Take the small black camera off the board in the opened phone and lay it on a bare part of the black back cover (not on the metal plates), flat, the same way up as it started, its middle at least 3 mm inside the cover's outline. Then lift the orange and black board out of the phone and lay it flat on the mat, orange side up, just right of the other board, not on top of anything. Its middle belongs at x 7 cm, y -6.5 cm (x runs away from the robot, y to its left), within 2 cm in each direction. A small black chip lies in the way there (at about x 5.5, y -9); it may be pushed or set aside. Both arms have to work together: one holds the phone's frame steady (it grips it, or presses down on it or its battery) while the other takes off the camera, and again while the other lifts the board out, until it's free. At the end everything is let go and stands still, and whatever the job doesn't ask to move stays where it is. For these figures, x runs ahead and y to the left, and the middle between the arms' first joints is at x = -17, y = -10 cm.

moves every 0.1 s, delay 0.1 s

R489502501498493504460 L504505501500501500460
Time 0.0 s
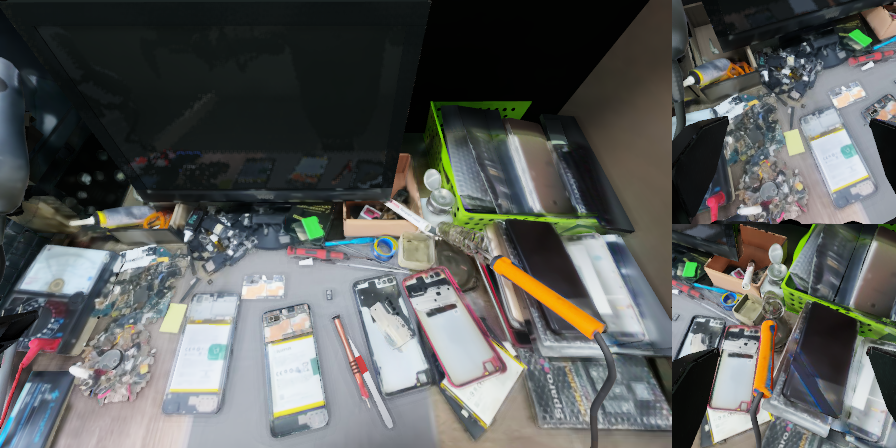C559 R568547264467559574592504538082e578543200 L436554265532563571592497461082e425547202

R478504502496486507460 L508509501501503500460
R470505503496480509460 L512514501501504500460
R466506503497478509476e503494505 L515515501500505500460
R466506503499478509488e502497505 L515514501500505500462e505502490
R465504503501477508500 L515514500500505500478e506499487
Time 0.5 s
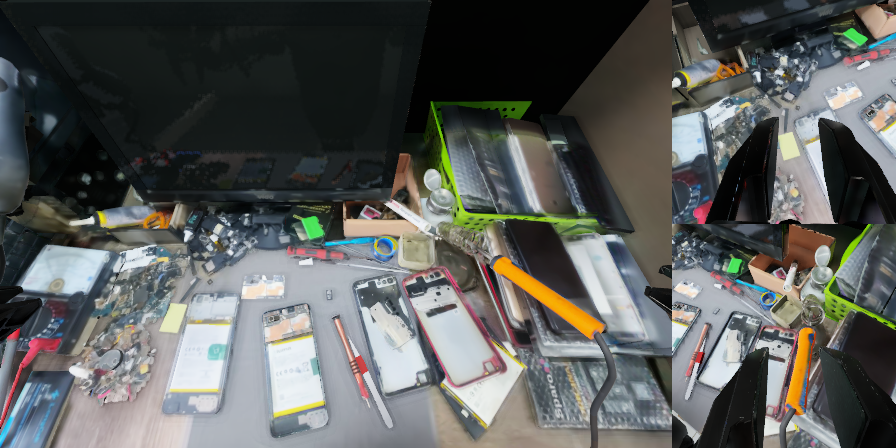C559 R559550265447558562581514556027e579542202 L439559266534562571591497458013e426550202

R465504502504477507500 L516513500501506500500
R465504502505477506500 L516511502503506500500
R466504502507477504500 L516513500502506500500
R467504502508478503500 L514514500501505500500
R468503501509478501500 L514514500501505501500
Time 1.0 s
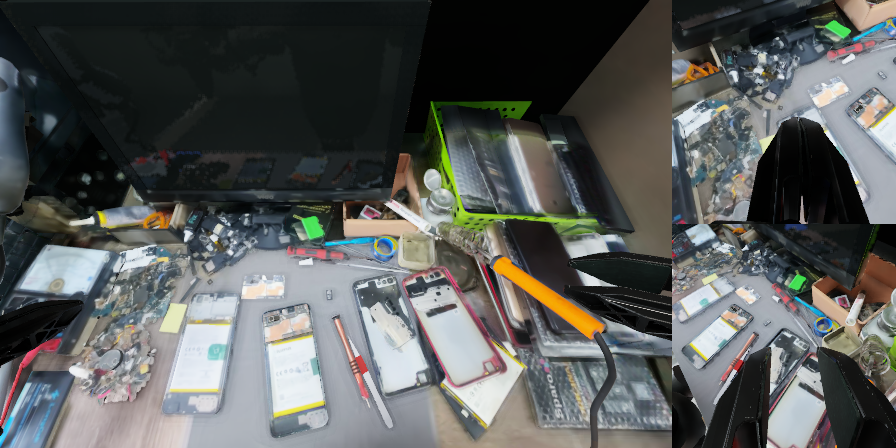C559 R544551267424547544557517580025e581543206 L445564265540561568588495452000e428552198

R469503501510479500500 L514513499501505501500
R470503501511479498500 L514513498502505501500
R471503501512479498500 L514513498502505500500
R472503501513480497500 L514513498501505500500e507502491
R473503501513480496500 L515513498501505501500e506500491
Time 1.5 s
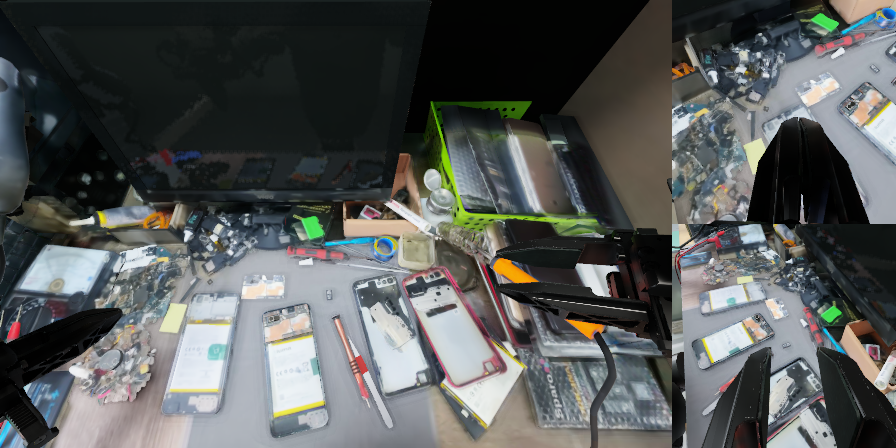C559 R531551268413542526530502595025e582544214 L450570265544559567585496448000e431556196

R474503500513481495500 L516513497501505501500
R474504500513481494500 L516512497502505500500
R476505500513482494500 L515513496501506500500
R476505500513482493500 L515513495501506500500
R477507499512482493500 L516513495501506501500e505488488
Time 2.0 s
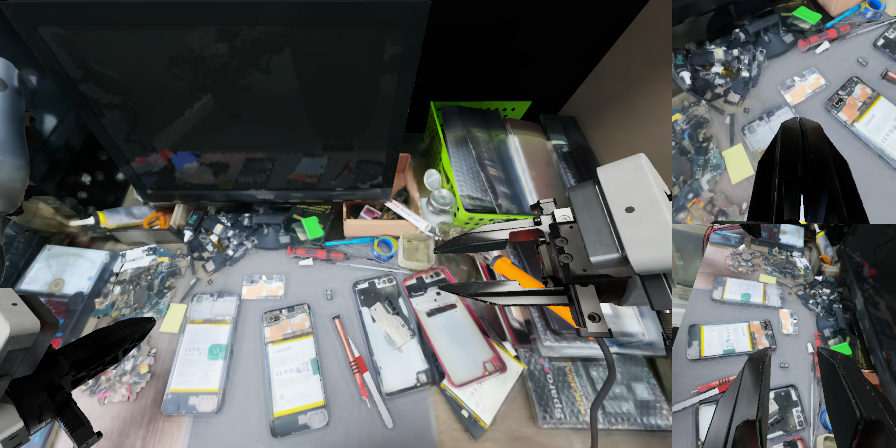C559 R520552268411545509500480598025e583541225 L455576264548558565582496443000e434557193

R478508500512483492500 L516512494502506501500
R480510500511483492500 L517510495503506500500
R481512500511484491500 L518508496504506499500
R481513500510484490500 L518509495503506499500
R482514500511484489500 L518509494502506500500
